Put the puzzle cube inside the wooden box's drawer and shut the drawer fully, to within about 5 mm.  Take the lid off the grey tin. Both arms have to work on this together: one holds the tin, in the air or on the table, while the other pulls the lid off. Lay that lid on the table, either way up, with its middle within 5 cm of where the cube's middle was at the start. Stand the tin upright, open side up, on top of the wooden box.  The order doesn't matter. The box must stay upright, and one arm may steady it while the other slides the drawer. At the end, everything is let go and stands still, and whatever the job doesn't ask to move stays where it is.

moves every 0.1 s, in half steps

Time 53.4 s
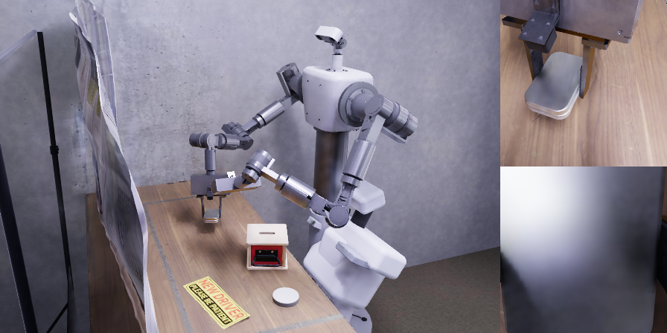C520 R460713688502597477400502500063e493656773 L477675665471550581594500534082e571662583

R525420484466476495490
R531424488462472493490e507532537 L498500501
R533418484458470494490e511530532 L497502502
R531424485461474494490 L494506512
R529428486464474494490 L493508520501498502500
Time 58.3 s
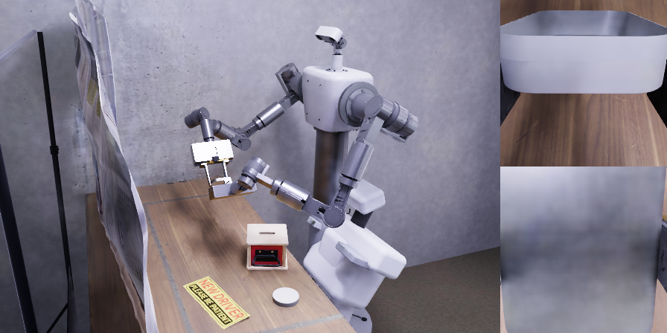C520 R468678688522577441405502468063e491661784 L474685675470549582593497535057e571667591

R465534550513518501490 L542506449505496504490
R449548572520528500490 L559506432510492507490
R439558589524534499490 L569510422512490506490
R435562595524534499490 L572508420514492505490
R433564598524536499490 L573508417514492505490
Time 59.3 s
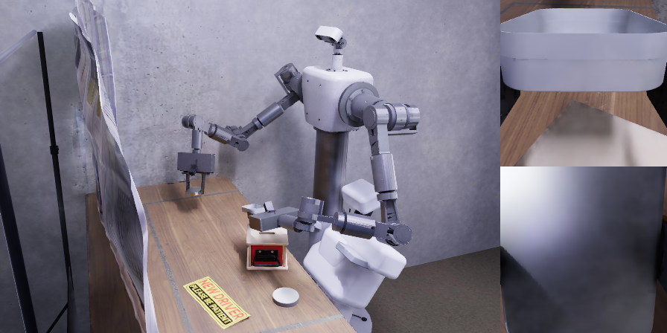C520 R436709735496597474405504530063e489668803 L508687635453526584588501548057e620676579

R448566578522528499490 L557522439507496502490
R461570558516522501490 L547530448506496501490
R480570530507512500490 L538536460
R495570511 L531542468
R500550503 L519534481e505508514
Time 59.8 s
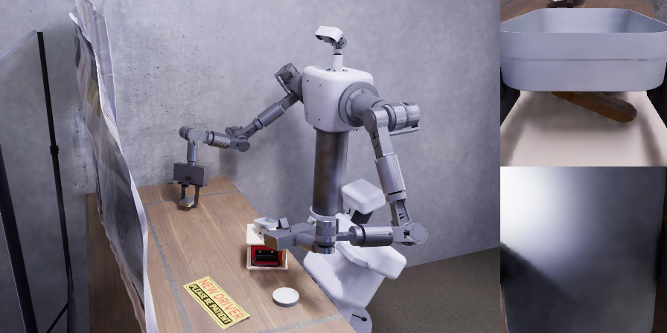C520 R429726745493598484410501543063e490670807 L518696624451523584586500551057e631676579

R501530502 L508526491e498510514
R500512500 L503520498
L500516500
L500508500
hold
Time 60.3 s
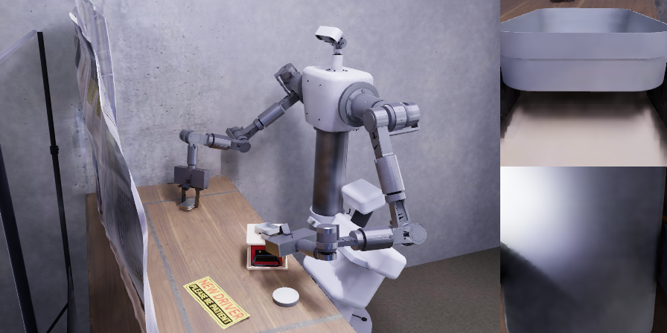C520 R429729745493598484410501543063e491671807 L519699623451523584586500551057e631677581

hold
hold
R500500500500500500522 L500500500501500502517
R500500500500500500522 L500500500500500500517
R500500500500500500515 L500500500500500500512
hold
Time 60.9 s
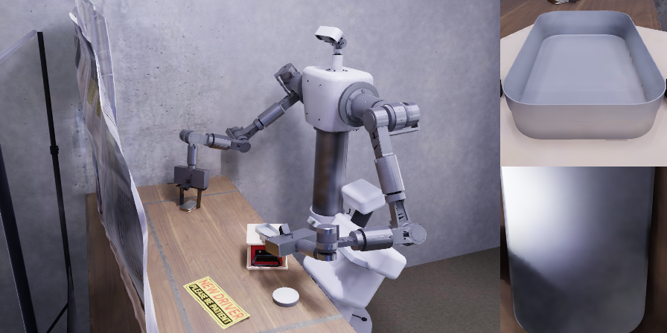C520 R429729745493598484410501543084e491670807 L519699623450522584586500551074e631677581

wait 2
R500496500
R500492500
R500462500 L503486498
R500434497 L505474494
R495404494 L510456483
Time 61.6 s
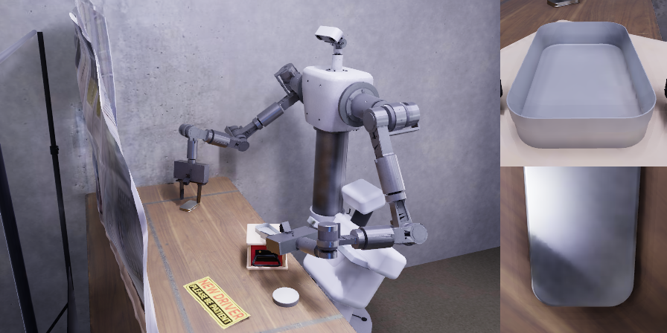C520 R430719745493599485410501543084e488668806 L519696622451522584586500551074e632676580

R495386489 L516442471
R495410489 L518444467
R494440492 L518452467
R498472497 L510474480
R500492500 L504494495e497502502
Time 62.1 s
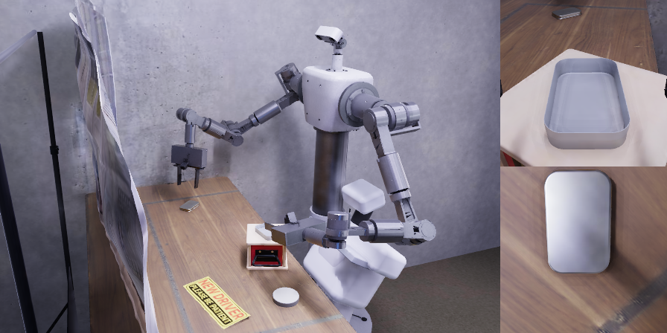C520 R428702744493599485410500543084e482661803 L523685615451522584586500551074e635671574

Le495506506
hold
hold
hold
hold
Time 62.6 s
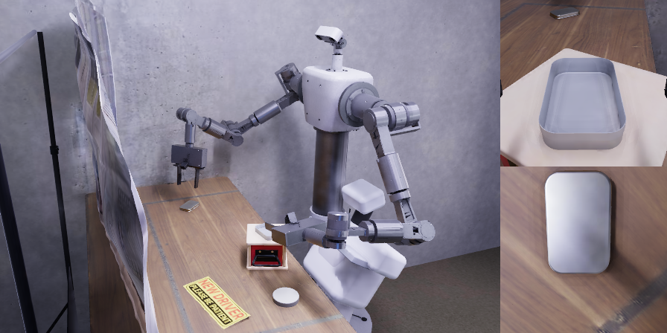C520 R428702744493599484410500543084e482661803 L523685615451522584586500551074e635672575

hold
hold
hold
hold
hold
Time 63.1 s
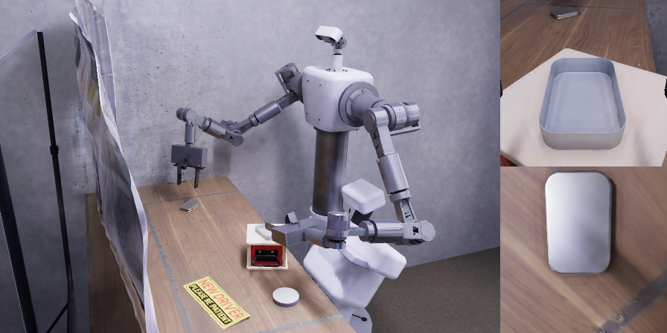C520 R428702744493599484410500543084e482661803 L523685615451522584586500551074e635672575

hold
hold
hold
hold
hold
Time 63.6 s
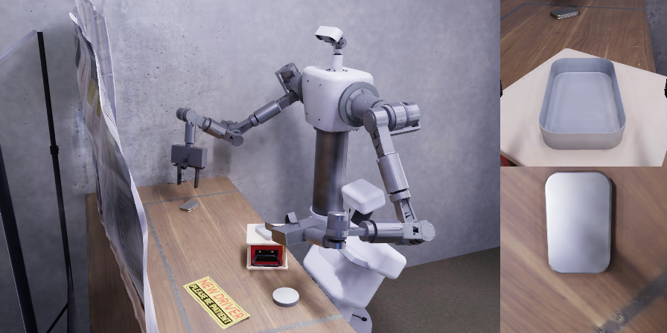C520 R428702744493599484410500543084e482661803 L523685615451522584586500551074e635672575

done
